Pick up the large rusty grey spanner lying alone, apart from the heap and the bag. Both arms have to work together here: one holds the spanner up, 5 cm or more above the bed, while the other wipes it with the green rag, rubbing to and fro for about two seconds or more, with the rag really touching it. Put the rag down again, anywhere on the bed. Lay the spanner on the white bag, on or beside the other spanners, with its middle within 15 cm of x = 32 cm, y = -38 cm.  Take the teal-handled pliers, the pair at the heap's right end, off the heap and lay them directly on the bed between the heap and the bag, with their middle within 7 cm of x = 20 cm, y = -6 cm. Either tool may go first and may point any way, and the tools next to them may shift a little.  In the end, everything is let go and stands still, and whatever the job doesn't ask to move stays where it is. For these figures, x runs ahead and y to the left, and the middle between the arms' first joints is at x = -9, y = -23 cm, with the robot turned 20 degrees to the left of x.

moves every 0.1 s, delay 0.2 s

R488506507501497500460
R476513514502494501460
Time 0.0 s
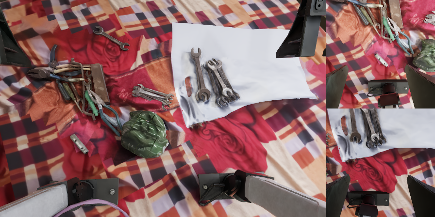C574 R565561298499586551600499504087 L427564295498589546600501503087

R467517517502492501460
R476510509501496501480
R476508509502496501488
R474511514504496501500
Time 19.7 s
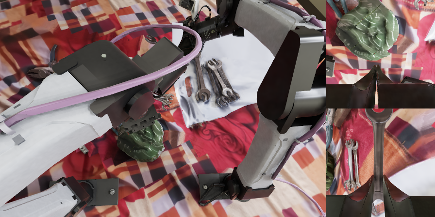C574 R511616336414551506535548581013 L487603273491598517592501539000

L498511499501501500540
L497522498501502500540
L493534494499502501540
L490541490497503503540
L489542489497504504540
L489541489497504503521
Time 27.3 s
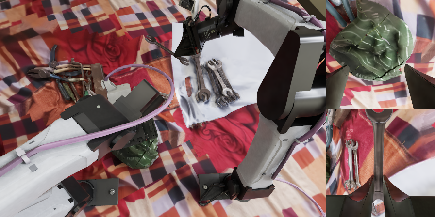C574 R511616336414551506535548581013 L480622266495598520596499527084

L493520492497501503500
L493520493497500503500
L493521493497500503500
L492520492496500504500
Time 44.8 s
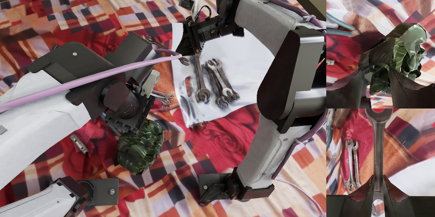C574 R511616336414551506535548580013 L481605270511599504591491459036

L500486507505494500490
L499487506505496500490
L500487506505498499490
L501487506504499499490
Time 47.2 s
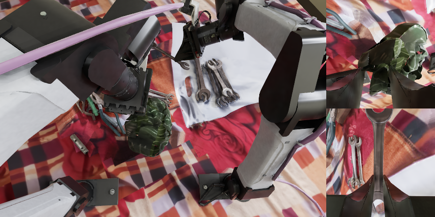C574 R511617332415552505535551579013 L483596280510598516599493486036

R498489487 L497508532498472501490
R498490487 L497509532497472502490
R499490487 L496509531497472502490
R499490487 L496510532498472502490
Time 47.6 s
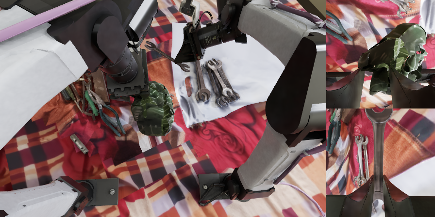C574 R511614328414552505535550580013 L484595290506598518599492512036

R499490487 L495510532498472502490
R498491487 L495510532498472502490
R498491487 L495511533497472502490
R499493490 L501512530497479502490
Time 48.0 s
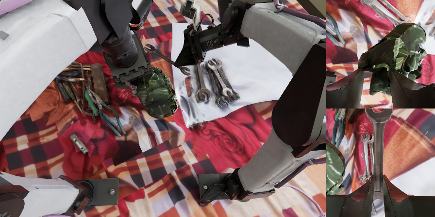C574 R511612324414551505535550580013 L485595299501598518592492537036

R500495495 L507513527498487502490
R500497498 L512513524498493502490
R500498498 L514513522498496502490
R500498498 L503513519498497502490
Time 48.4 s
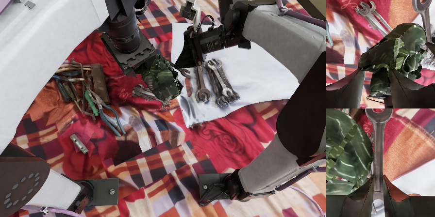C574 R510611322414551505534549580013 L487595308497598518584492554036

R500497498 L492512514497498502490
R499496498 L483510512497498502490
R499496499 L479510514497499502490
R499498499 L476510515497499502490
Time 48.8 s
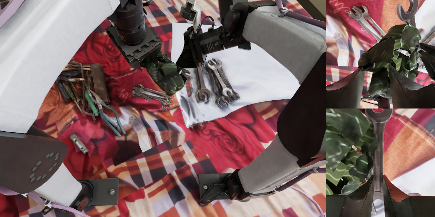C574 R510611321415552506535549580013 L489595312497598518583492556036

L476511515497500502490
L488514509497500503490
L499516503497500503490
L508518498496500503490
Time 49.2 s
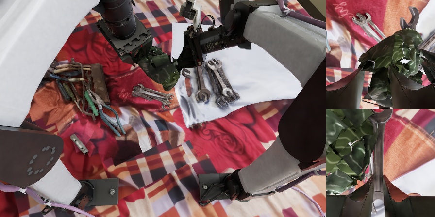C574 R510610321415552506535548580013 L484593315498598519582491556036

L512519496496499503490
L516521494496498504490
L516522494496498504490
L503521500496498504490
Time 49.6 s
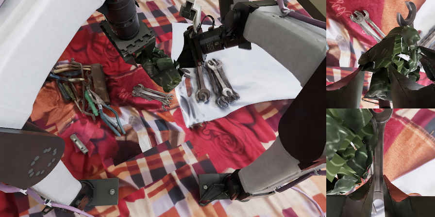C574 R510610321415552506535548580013 L487593314499598519583490555036

L490519506496498503490
L481517511496498503490
L476516513496499503490
L473515515496500503490
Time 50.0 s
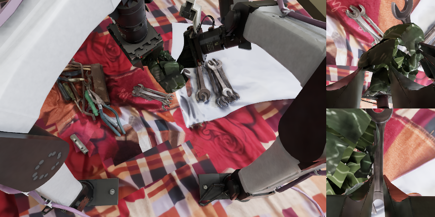C574 R510610321415552506535548580013 L490594313498598519583491556036

L474513515496500503490
L488515509496501502490
L501517502496501502490
L510519497496500503490
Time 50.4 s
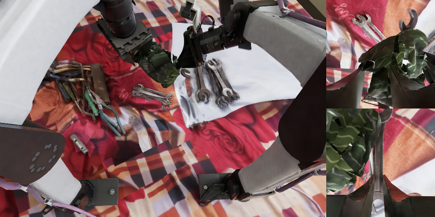C574 R510610321415552506535548580013 L484593316497598519582491557036

L514520495496500503490
L518521493496499503490
L517522493496498503490
L503521500496498503490
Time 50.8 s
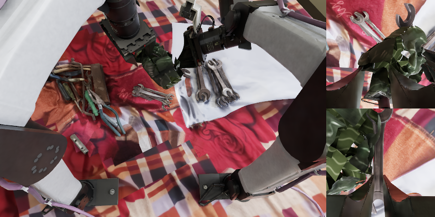C574 R510610321415552506535548580013 L487593314498598519583491555036

L491520506496498503490
L481519510495498503490
L477518512495499503490
L474516514495500503490
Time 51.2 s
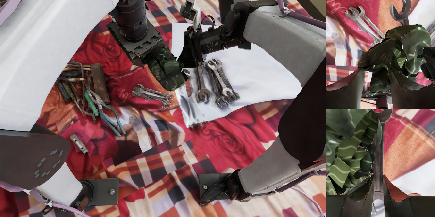C574 R510610321415552506535548580013 L490593313498598520582491556036

L474514514496501503490
L489514507496501502490
L501516501496501502490
L511518496496501502490
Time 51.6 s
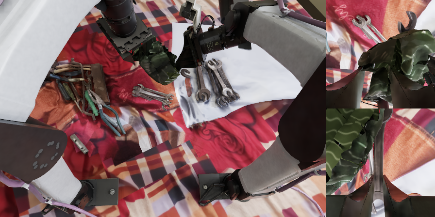C574 R510610321415552506535548580013 L484594317497598519582492557036

L515519494496500502490
L519520492496500502490
L518521492496499502490
L504520498496498503490
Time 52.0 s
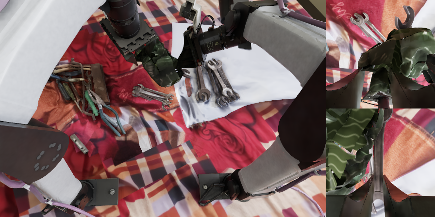C574 R510610321415552506535548580013 L487593315498598519583491555036

L491519504495498503490
L488519505495499503490
L485518506495499503490
L482517508495500503490
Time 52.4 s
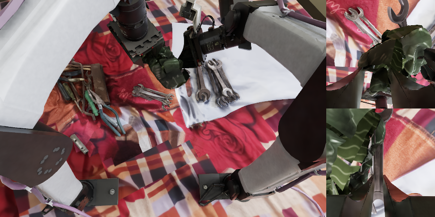C574 R510610321415552506535549580013 L490593314498598520582490556036

L481517509495500503490
L485517507495500503490
L487516506495501502490
L488515507496501502490
